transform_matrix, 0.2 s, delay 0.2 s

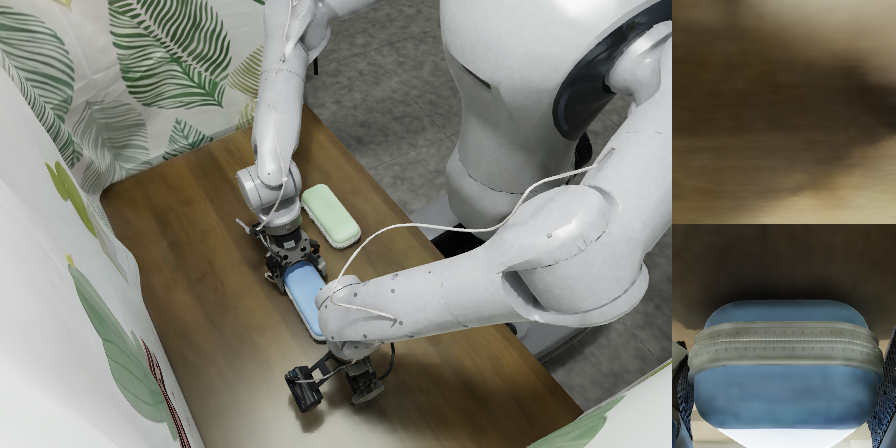R 428 -24 18, 0 35 -94, -100 1 0, 83. L 434 185 9, 0 0 -100, 0 -100 0, 121. Camera 587 410 873, -28 -50 -82, -87 50 -1
right matrix: -0.015 -1.000 0.002 0.428 -0.935 0.015 0.354 -0.024 -0.354 0.003 -0.935 0.018; gripper: 0.083
left matrix: 1.000 -0.004 -0.005 0.434 -0.004 -1.000 0.003 0.185 -0.005 -0.003 -1.000 0.009; gripper: 0.121

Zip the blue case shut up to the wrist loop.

right gripper: 0.061
left matrix: 1.000 -0.003 -0.009 0.401 -0.003 -1.000 0.001 0.183 -0.010 -0.001 -1.000 0.012
